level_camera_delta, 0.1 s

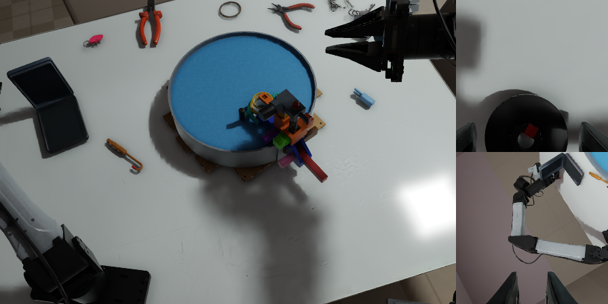R 119 440 404, -96 20 20, 8 86 -50, 22. L -597 705 506, -25 96 8, 97 25 0, 72. Camera 737, -6 88 47, 100 7 0

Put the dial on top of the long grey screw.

R500500500500500500500 L498508492500498498499
